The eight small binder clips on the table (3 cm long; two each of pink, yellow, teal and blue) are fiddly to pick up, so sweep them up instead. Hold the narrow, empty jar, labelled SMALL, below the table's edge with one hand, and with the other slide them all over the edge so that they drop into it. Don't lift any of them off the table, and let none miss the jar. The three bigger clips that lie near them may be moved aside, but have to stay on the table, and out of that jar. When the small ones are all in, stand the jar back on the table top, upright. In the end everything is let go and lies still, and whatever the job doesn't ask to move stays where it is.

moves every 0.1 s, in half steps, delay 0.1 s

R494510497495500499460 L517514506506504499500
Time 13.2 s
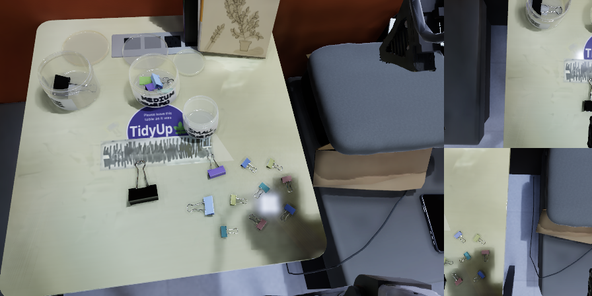C565 R566563309494589544599499515094 L431564290494588547599500512094

R487520494489500497460 L536530509512508500500
R481534491485502497460 L557542515516510500500
R476544486482502497460 L568534521526510501500
R483538487485504497468 L549514525527504503500
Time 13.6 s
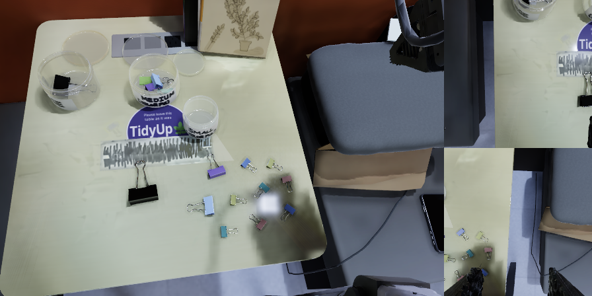C565 R562566308493592540599500517025 L440573290500588547600498505094

R484536488486506496488 L544516528527500503500
R484534488486506496500 L542520533525498504500
R480538489486506496500 L550532531524500502500
R481538491488506495500 L553530531524498502500
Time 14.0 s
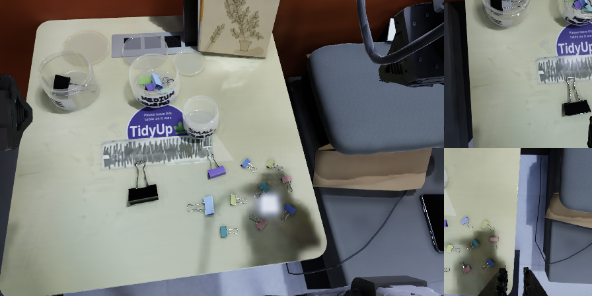C565 R559572306494594533599501516013 L450581292503585552600497499094

R481540491488506495500 L552528534527496503500
R482540492490506494500 L551524535529496502500
R480538493491506496500 L551526535529496502500
R480540493491506496500 L550524538531496501500
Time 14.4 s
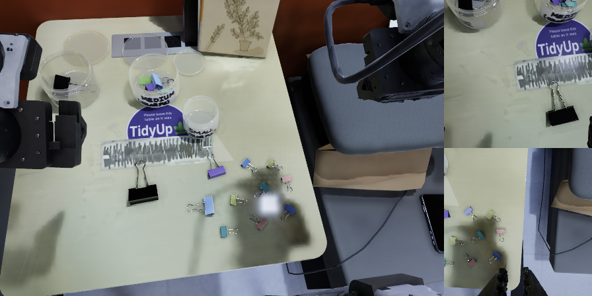C565 R555578304495596527599501516013 L459589294505583556600497494094

R481538495491504496500 L553522539531496501500
R480538493490504494500 L551520540531496498500
R478540494490504494500 L554520540531494498500
R480540493488506495500 L552522541531494498500
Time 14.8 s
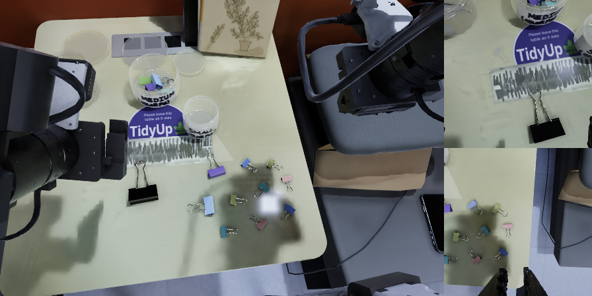C565 R550584302496598521599501516013 L471599297508578562599498490094

R482540492488506495500 L557526543529496497500
R482540492488506495500 L556530544529496497500
R478540490487504494500 L557530543529496497500
R478542490487504494500 L559528542529496497500
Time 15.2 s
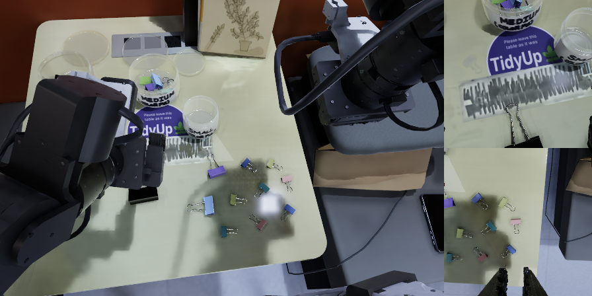C565 R546590301497599514599501515013 L481608299510574567599499485094

R480542489487504494500 L561526545529496495500
R481542488489506493500 L560526544529496495500
R482540490489506493500 L557522543529496495500
R485534490490504494500 L551516540528496493500
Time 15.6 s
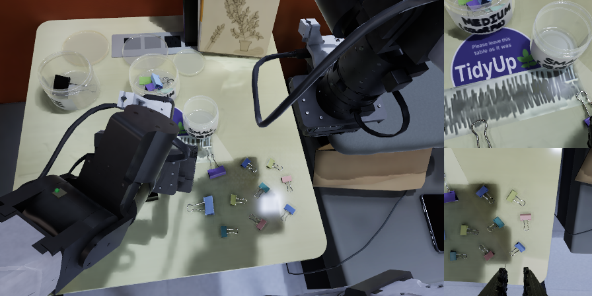C565 R542596300498600509599500515013 L490617302512570570598501482094

R488530491490504494500 L545506537526496494500
R492526491490504494500 L535502533524496493500
R494520490493504495500 L525494527522494494500
R497518490491502496500 L518496522520494495500
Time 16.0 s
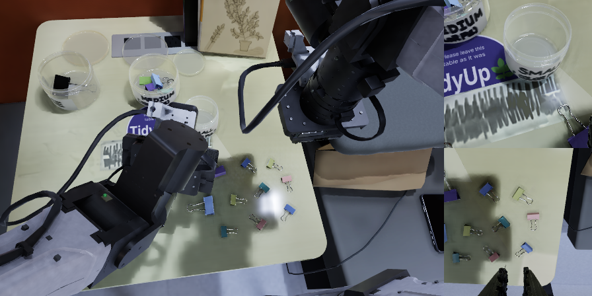C565 R539600299500600505599500514013 L498622305515564575598500479094

R497516490491502496500 L516496519519496496500
R496514489491502496500 L515498517515496498500
R496514489491500496500 L514498515515496498500
R495512487491500496500 L513498514513498499500
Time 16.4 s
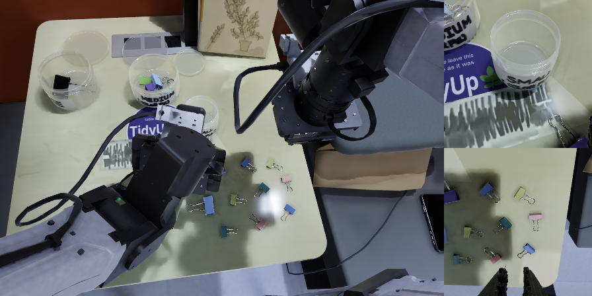C565 R539602300500600504599499513013 L501623306517561577598500479094

R496514486489500497500 L512500512513498499500
R496514486489502497500 L510502513513498499500
R497510488491502496500 L506500510512498500500
R499508487492500498500 L502494508510496501500
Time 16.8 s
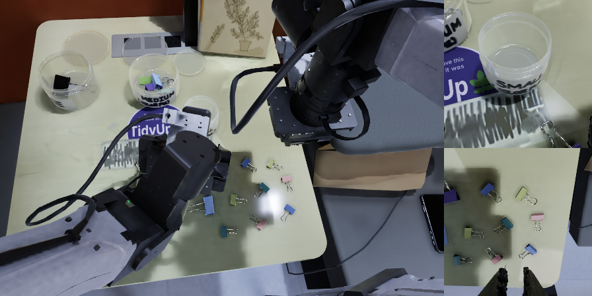C565 R538603299501600502599499513013 L503625307518559579598499478094

R499506487492500498500 L500490507510496501500
R499506487492500498500 L499490505508496502500
R500506488492500498500 L497492506508496502500
R500504488494500497500 L496494505506496503500
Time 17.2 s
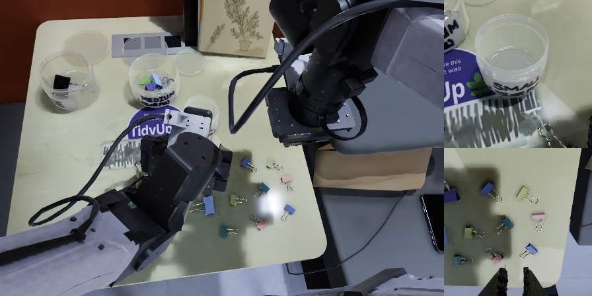C565 R538603299501600502599499513013 L504624307518558580598499478094

R502502487 L496496505505498501500
R503500489 L497500502
R504500491
R504500491
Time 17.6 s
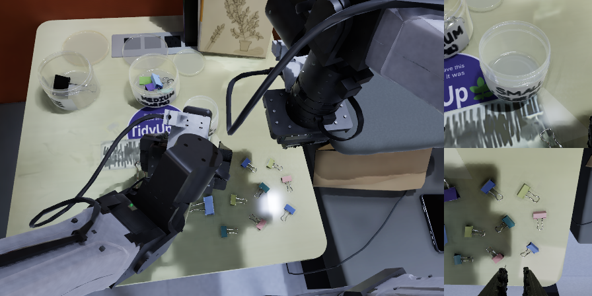C565 R537604299502600500599498513013 L503624308517556581598500480094

R503500494
R502500496
hold
hold
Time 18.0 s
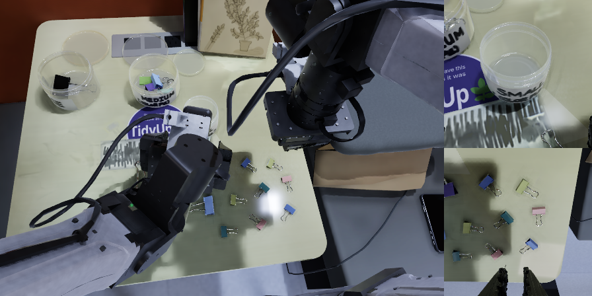C565 R538604298502600499599498513013 L503624308517555582598500480094

hold
R501518490501504502500 L501512513504500500500
R501540478501508502500 L503522526509500499500
R500560472504512502500 L505534544512500497500
R492560479512514505500 L507530559516500495500
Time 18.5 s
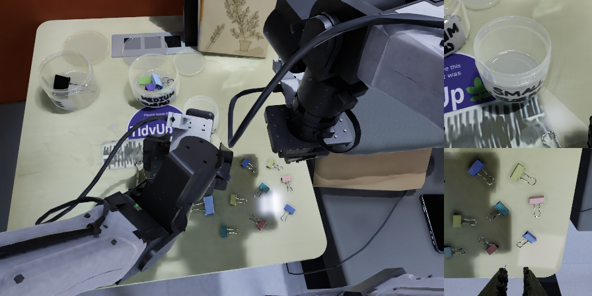C565 R540611292506599492599495510013 L504629309517555582598502478094

R487536501517512509500 L503510554517498493500
R483540507519512509500 L513496562520500491500
R484550509519512509500 L524486572522502487500
R487546505517510509500 L523488570521502488500
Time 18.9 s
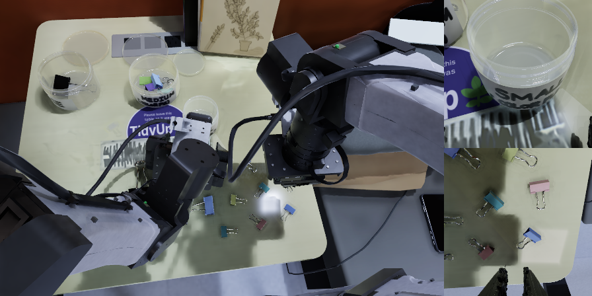C565 R540620287506599492600494506013 L503636314515553584598504480094

R484552509517512509500 L520488570521502488500
R481556516520514511500 L522484569521504488500
R482544517518510510500 L522480557519504489500
R483538522518512510500 L518480547519504489500
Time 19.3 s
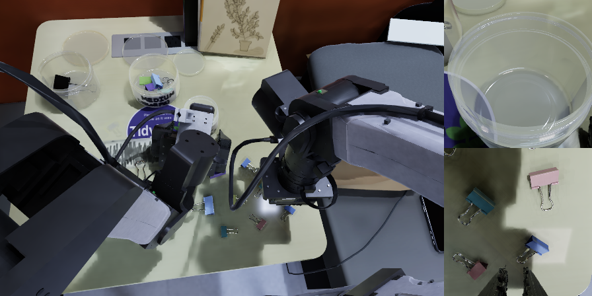C565 R541631282507599491600493500013 L504638324515545588598504481094

R479536531518512510500 L517478537519506489500
R482530524514510508500 L515480533516504491500
R483518522511506507500 L513478527511504491494
R484506523511504507500 L513478522508504493494
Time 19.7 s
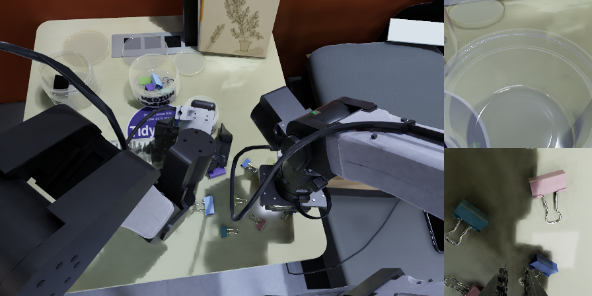C565 R541636283505600495600495495013 L505638326516540590598504481092

R486502520508502507500 L511480519508504493488
R488502516507500505500 L509482520506504494488
R490502515506500503500 L508484518505504493488
R491502512505500504500 L508490514503504494488
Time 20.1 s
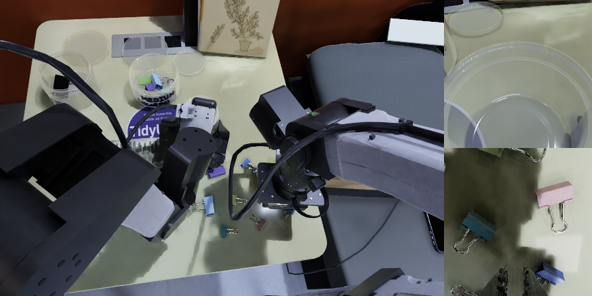C565 R539636285504600498600496495013 L506636327517538591598503480076

R495500507 L507496508501502497488
R498500504 L505500501499502498488
L503500501500500500494
L502502499500500500494
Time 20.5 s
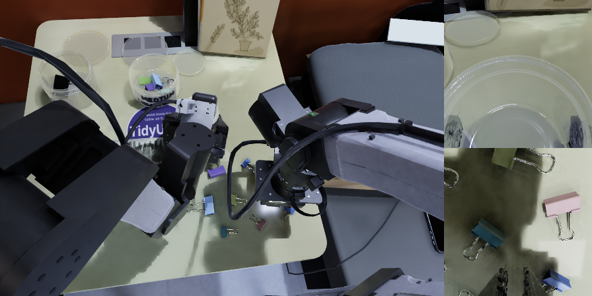C565 R539636286502600499600498495013 L506635328519537591598501479071

R502514499 L499490498500500500494
R502526499 L500478496500500500504
R502524499 L500478496
R499516503 L500470496
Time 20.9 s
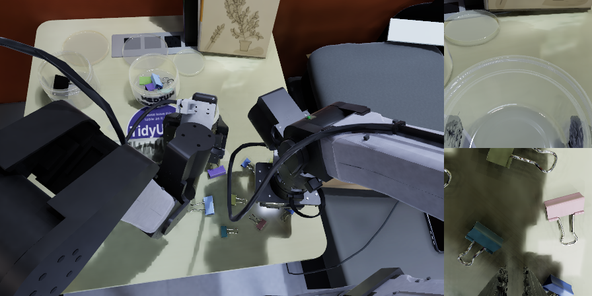C565 R539639285503600498600497495013 L507635328519537591598501479071

R497508506 L499462494
R498510504 L499456494
R498512504 L499456494
R499514503 L498460492
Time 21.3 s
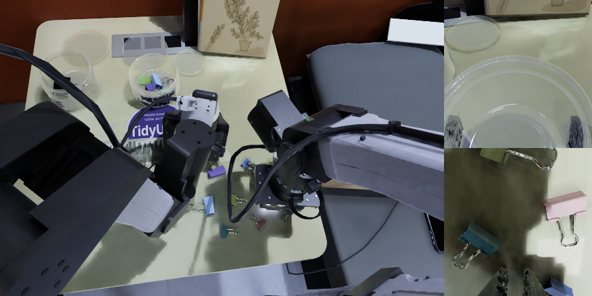C565 R539639285503600498600497495013 L507633329519537591598501479071

R499516503 L497466490
R499518503 L497466490
R498518504 L497472490
R498518504 L497478490
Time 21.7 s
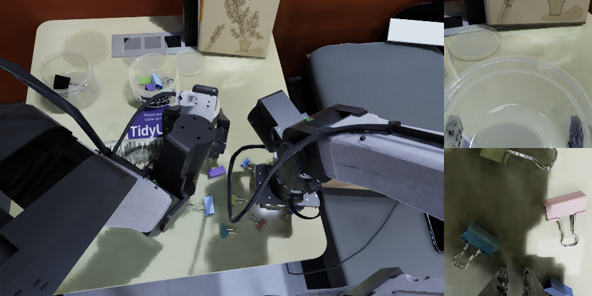C565 R539639285503600498600497495013 L507629329519537591598501479071

R499518505 L498482492
R499518503 L498482492
R499518503 L498480492
R499518503 L499482494
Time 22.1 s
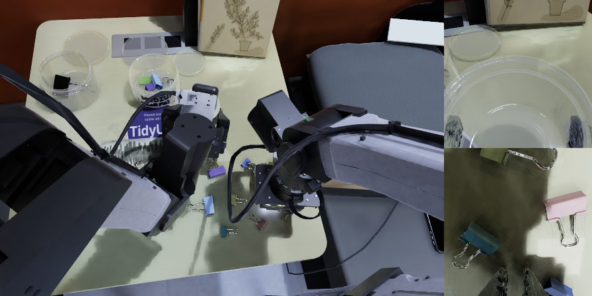C565 R539639285503600498600497495013 L507628328519537591598501479071

R499518503 L498492492
R498518504 L496506493
R498518504 L496510493
R499518503 L496504498
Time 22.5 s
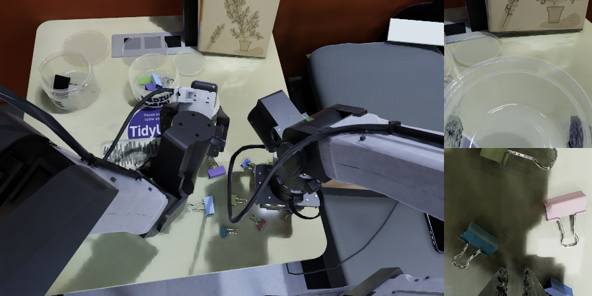C565 R539639285503600498600497495013 L506627328519537591598501479071

R499518503
R500518504
R500518504
R498518504
R498504504 L496488486503502498500
R498492504 L493478469509504495500
R499480503 L488476444508506493500
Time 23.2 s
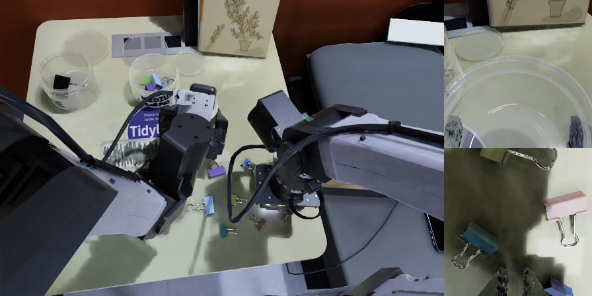C565 R539639285503600498600497495013 L505628326519538590598502479071

R499466505 L491470433511508491500
R497466506 L502470452511506491500
R497458506 L508472451511506491500
R495452507 L509474444509504492500
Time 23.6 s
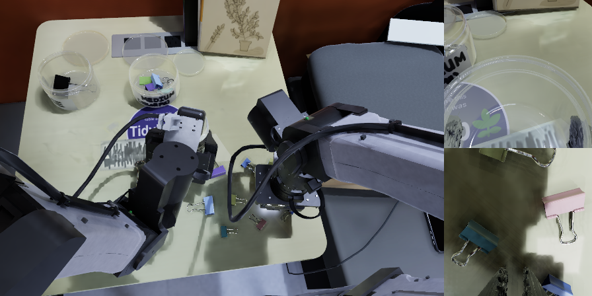C565 R539638285503600497600496495013 L502627314522538590597502475071

R496446509 L504478428508502493500
R496454509 L505482425506500494500
R499464505 L504490428505498497500
R499472503 L501498426502498499500
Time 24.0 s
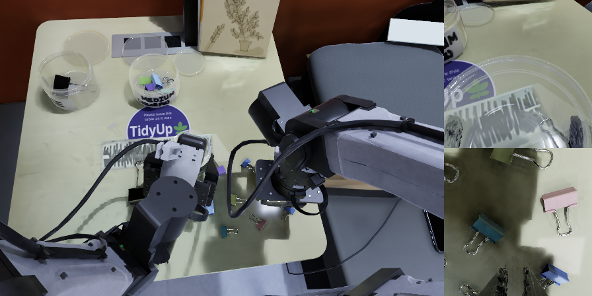C565 R539635285503600498600497495013 L503627300526538588595503470071

R498474504 L497498451
R497474506 L500496449502494499500
R497472506 L504498440500494500500
R497476506 L507504424
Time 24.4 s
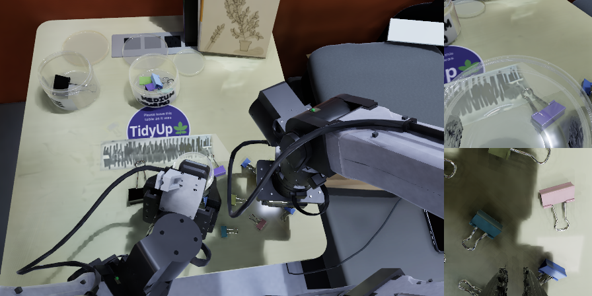C565 R539634285503600497600497495013 L505626291528537588595502468071

R498486504 L512500426500494500500
R500496500 L515498431502490499500
L519494433501490497500
L516496433502488499500
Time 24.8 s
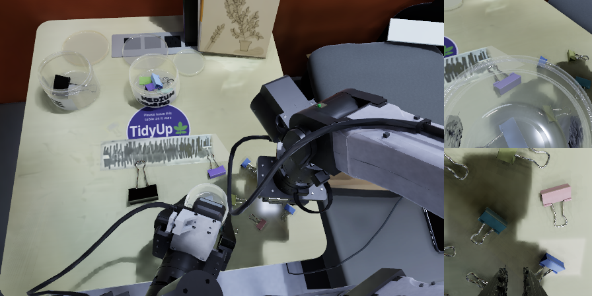C565 R539631286502600499600498495013 L512625275534537587593501463071

L516496433502488499500
L515500431501488502500
L508510430502488508500
L503518433505488513500
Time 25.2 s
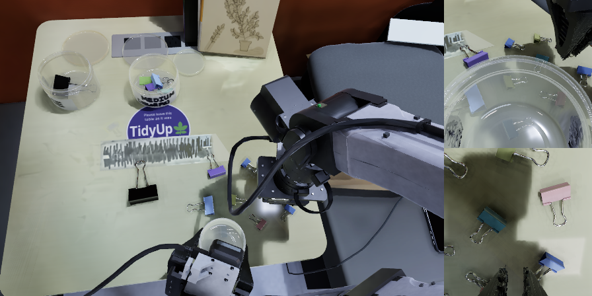C565 R539631286502600499600498495013 L518624262537537585592497461071

L498528434507488519500
L494534434508488521500
L491530433510488517500
L489522437512490512500
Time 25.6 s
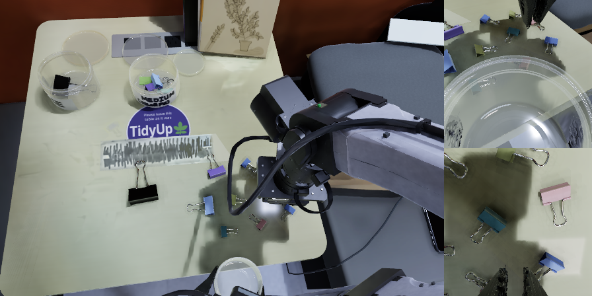C565 R539631286502600499600498495013 L524628248537540584592499460071

L485540458513490506500
L482558478512492505500
L485574490513494502500
L480576498512498505500
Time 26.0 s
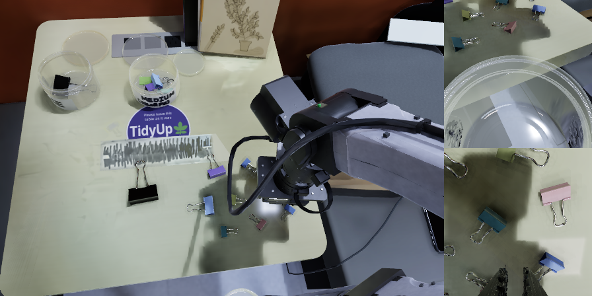C565 R539631286502600499600498495013 L524635241535540585593500462071

L479574503513502502500
L480556509513502502500
L492556507512502500500
L513558499510502497500
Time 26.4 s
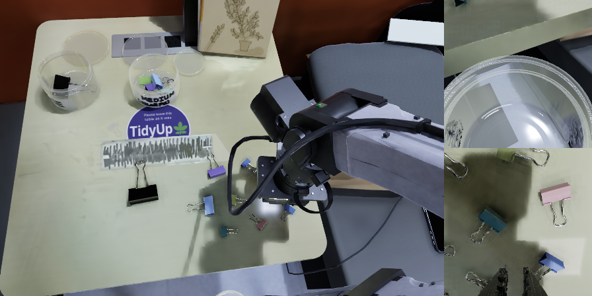C565 R539631286502600499600498495013 L521648240534540585593500462071

L510568506510500497500
L505572513511498498500
L497570523513498502500
L494566525513498502500
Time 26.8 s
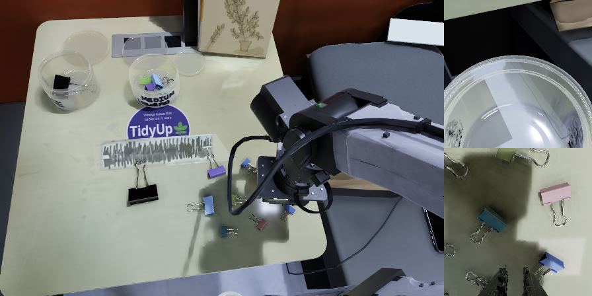C565 R539631286502600499600498495013 L522660240536540584593497462071

L494544525514498504500
L489520532512500505500
L485500539513500506500
L477496544515500510500
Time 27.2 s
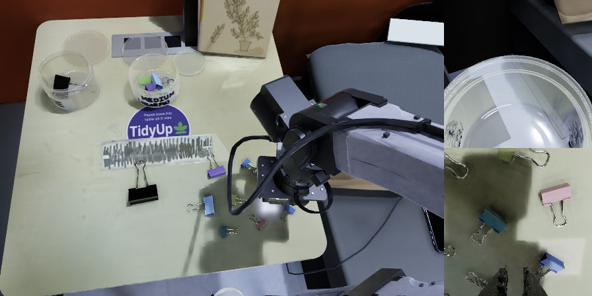C565 R539631286502600499600498495013 L524665243537539584593493463071

L467498542515502514500
L472502535514502515500
L477504528513502514500
L482502524510502513500
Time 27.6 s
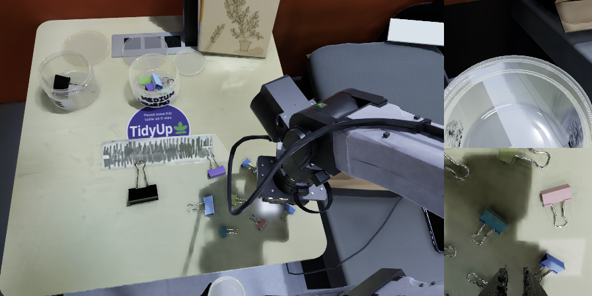C565 R539631286502600499600498495013 L522663247537538585592495462071

L484502523510502513500
L482502524508500514500
L484504521507500512500
L483508515505502513500
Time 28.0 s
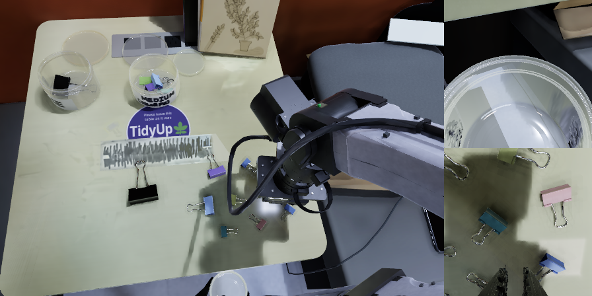C565 R539631286502600499600498495013 L522662249537536585592495462071

L481512511505502513500
L480514509505500513500
L480516509505500516500
L477518509505500516500
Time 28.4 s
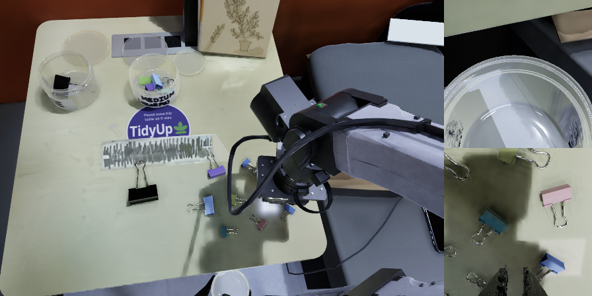C565 R539631286502600499600498495013 L523661250538535585592494461071

L476518510505500516500
L479516508504500514500
L485510506503500510500
L492504502
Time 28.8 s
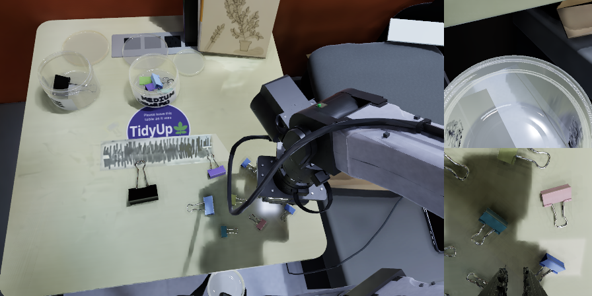C565 R539631286502600499600498495013 L521662251537536586592500461071

L496502500
hold
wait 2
R488500472499500498500
R475502445495500496500
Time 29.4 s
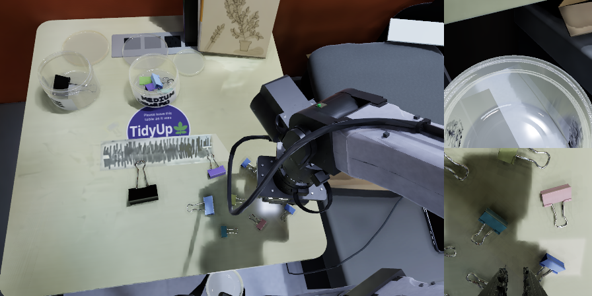C565 R538631286502600499600498495013 L521663251536536586592502461071

R469504423494500494500
R458502425495506496500
R459502434499512498500
R458500448499514498500
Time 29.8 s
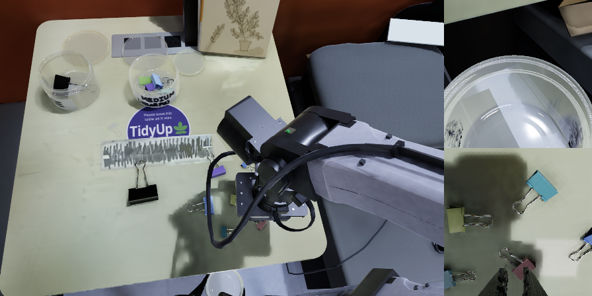C565 R528631277502600499600498501013 L520663251536536586592502461071

R472500463500514500500
R475502477500514500500
R475504485500512500500
R472506488500510500500
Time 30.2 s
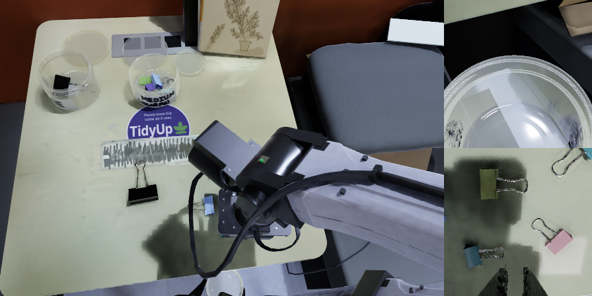C565 R523632272503600499600497497013 L520663251536536586592502461071

R473506493500508500500
R478504494500506500500
R480502493500506500500
R482502492
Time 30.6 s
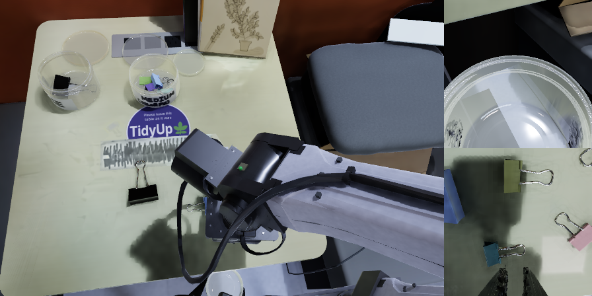C565 R520632271503600499600497496013 L520663251536536586592502461071

R482502492
R485504495
R491502496
R496502498
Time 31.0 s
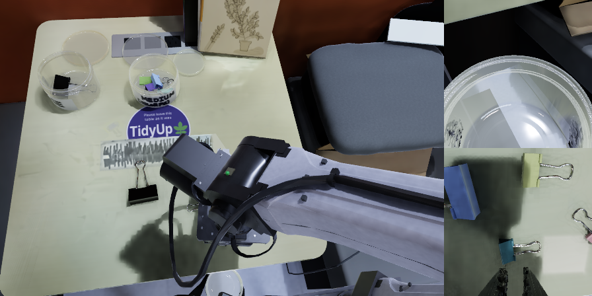C565 R517633271503600499600497495013 L520663251536536586592502461071

hold
hold
hold
hold
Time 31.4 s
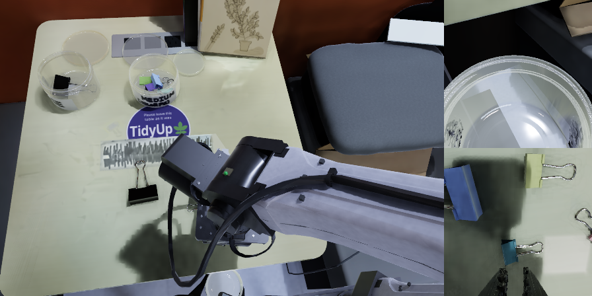C565 R516633271502600499600498495013 L520663251536536586592502461071

hold
hold
hold
hold
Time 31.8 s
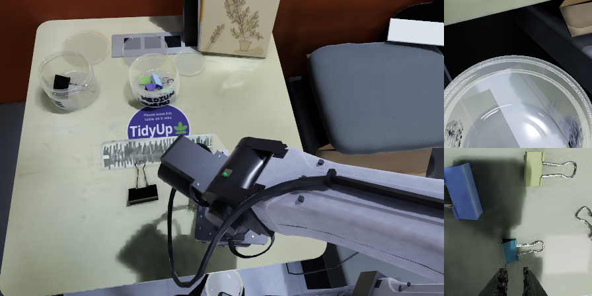C565 R516633270503600499600497494013 L520663251536536586592502461071

R502504520500508500500
R504508539500516500500
R502518547500520500500
R503522549503522501500
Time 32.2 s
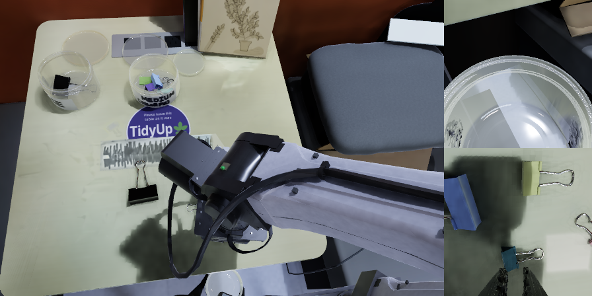C565 R517634274503600498599496488013 L520663251536536586592502461071

R508532518499512498500
R515540494498504497500
R513534483
R518530476
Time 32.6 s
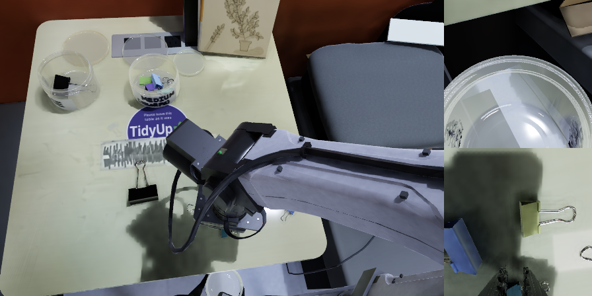C565 R517639276503600498599496483013 L520663251536536586592502461071

R508512474500500500500
R500500468506498506500
R502500460503488505500
R506500459502480503500
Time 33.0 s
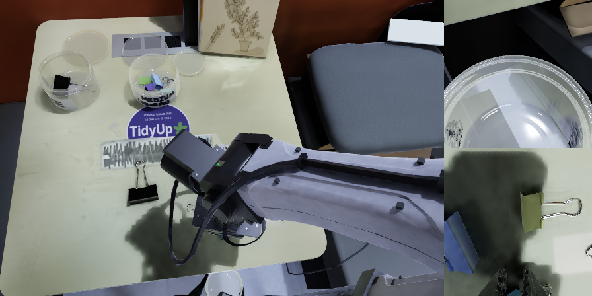C565 R516639274502600500599498485013 L520663251536536586592502461071

R509500464501476502500
R510500466501472502500
R515500450500464500500
R517500434500458500500
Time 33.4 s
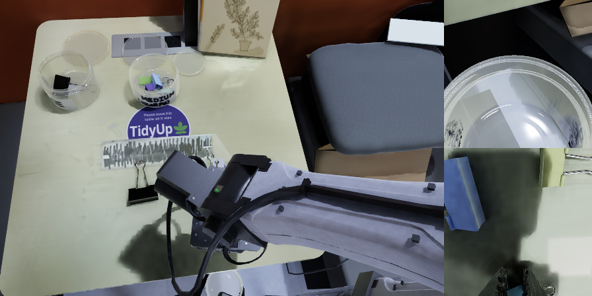C565 R514639268501600500600499497013 L520663251536536586592502461071

R533502423497460495500
R549502421495468491500
R549502437497478490500
R548504447497486490500
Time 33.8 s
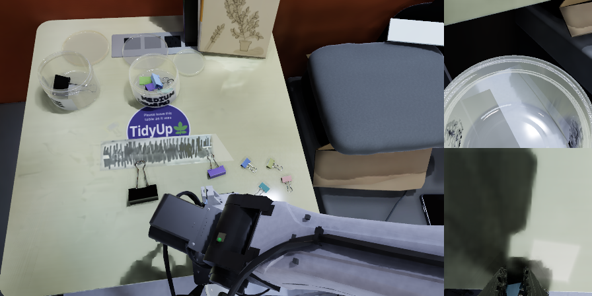C565 R516639256501600500599499517013 L520663251536536586592502461071

R529488471499494494505
R512472488500498500506
R519460521500510500500
R527450549500518500500
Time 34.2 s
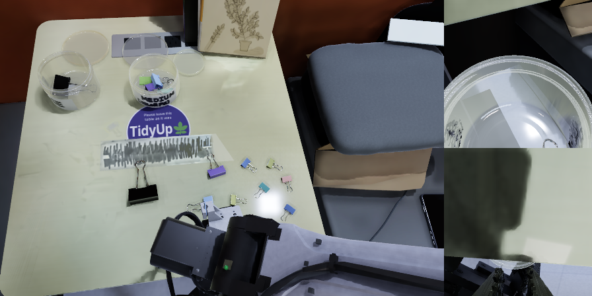C565 R517638253502600500598498520018 L520663251536536586592502461071

R531454556499520498500
R543470561497516490494
R547486561492514486494
R542494545492508486500
